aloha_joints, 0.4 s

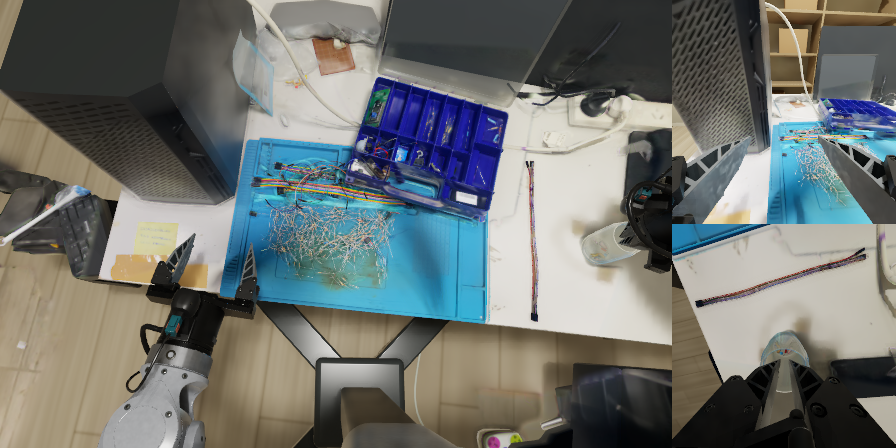R joints 52 -23 -80 -104 38 33 50, 336 -377 78, 0 0 -100, 94 -34 0, 10. L joints 156 -71 -110 -141 -25 3 -6, 298 250 135, 95 -14 -27, -14 -99 1, 83. Camera 167 90 743, 27 -1 -96, 2 -100 1
[2.731, -1.244, -1.921, -2.463, -0.437, 0.059, -0.103, 1.00, 0.903, -0.406, -1.391, -1.816, 0.655, 0.570, 0.876, 0.12]

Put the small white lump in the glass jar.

[2.731, -1.244, -1.921, -2.463, -0.437, 0.059, -0.103, 1.00, 1.126, -0.406, -1.477, -1.852, 0.620, 0.597, 1.016, 0.26]
